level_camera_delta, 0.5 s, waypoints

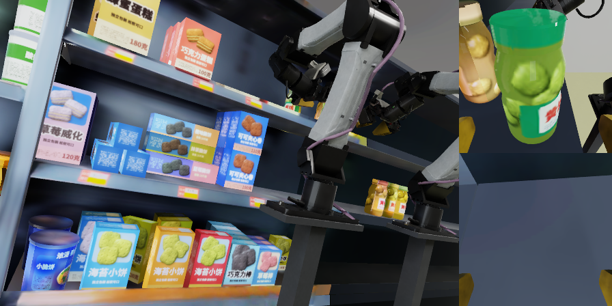R 474 -214 1028, -39 57 72, 89 2 46, 94. L 245 -228 874, 85 22 48, 50 -1 -87, 93. Camera 91, 0 -1 100, 97 -23 0

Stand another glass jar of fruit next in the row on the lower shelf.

R500500500 L538511531500499502501
